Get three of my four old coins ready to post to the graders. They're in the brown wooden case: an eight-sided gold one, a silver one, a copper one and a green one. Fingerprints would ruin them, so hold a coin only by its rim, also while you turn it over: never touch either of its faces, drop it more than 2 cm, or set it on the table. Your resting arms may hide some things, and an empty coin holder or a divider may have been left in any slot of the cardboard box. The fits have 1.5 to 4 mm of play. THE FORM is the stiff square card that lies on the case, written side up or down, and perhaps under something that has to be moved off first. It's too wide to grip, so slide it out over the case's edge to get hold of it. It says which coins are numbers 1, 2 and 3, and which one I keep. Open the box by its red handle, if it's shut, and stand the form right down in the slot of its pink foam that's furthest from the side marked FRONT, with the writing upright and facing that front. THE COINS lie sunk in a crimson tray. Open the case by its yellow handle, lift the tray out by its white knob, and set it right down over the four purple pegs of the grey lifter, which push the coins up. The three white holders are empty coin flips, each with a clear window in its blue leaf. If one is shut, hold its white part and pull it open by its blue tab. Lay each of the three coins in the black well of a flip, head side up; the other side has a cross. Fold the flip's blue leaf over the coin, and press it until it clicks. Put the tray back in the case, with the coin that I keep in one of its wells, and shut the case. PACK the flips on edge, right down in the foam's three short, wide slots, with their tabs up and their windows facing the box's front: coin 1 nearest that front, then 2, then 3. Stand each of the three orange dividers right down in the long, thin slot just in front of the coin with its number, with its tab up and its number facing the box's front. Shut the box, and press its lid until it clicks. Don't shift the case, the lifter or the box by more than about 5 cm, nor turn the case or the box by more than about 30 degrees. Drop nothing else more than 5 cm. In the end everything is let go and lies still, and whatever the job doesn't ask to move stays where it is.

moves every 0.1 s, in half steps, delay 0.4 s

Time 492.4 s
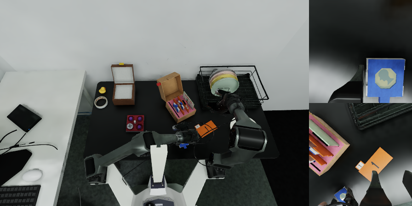C559 R587723368499596526593511465039 L542766341492597525595500532077

L498504504500500500485
L500502502500500500485
L498502502500500500492
L500502502500500500492
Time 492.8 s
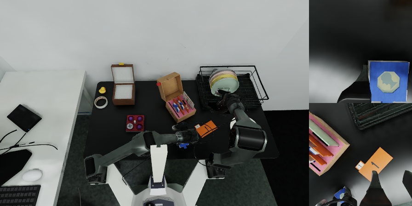C559 R587723368499596526593511465039 L541768342490597524595501532062

L500502502500500500492
hold
hold
hold
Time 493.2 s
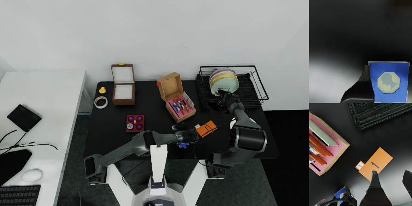C559 R587723368499596526593511465039 L541768342490597524595501533061

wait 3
R489494495504492500500 L502488498
R477490492508482499500 L502476496
R461486486512470497500 L500464496
R448484481514460497500 L500454496
R442482479516456497495 L487452489498498496490
R442480479518454496495 L472460482495496494490
R442480479518454496494 L451464472493492491490
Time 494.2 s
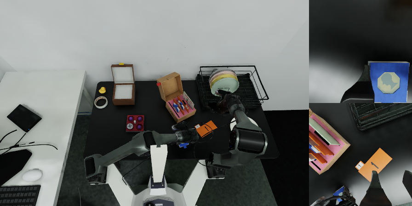C559 R586721367498595530595511472039 L541768342490597524594501533061

R442480479518454496500 L439466467493488487490
R457488486512468499500 L460470476495490486490
R459490486512470499500 L460464478494488482490
R456488484512468499500 L450458476492486479490
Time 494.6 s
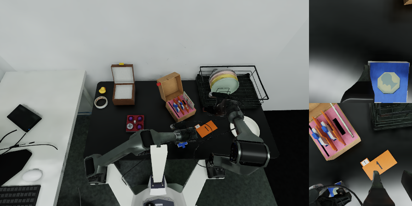C559 R577717364492592538600509497033 L535763340490597522594502534061

R461490486512472497500 L450460478492484481490
R456488484512468497500 L452450484488480477490
R454486482514466497500 L451442488485478471490
R461490486512470499500 L461448492488482475490
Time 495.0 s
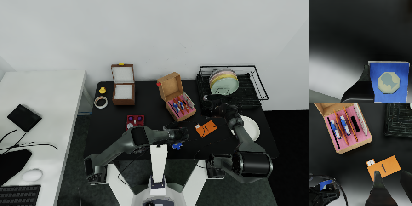C559 R571714361487589543598507516032 L526759337496598519592497538061

R456488484512468499500 L468442501487480471490
R450484482514462499500 L468434507485476467490
R444480479518456496500 L469424511480472462490
R442480475518454496500 L469420517480472462490
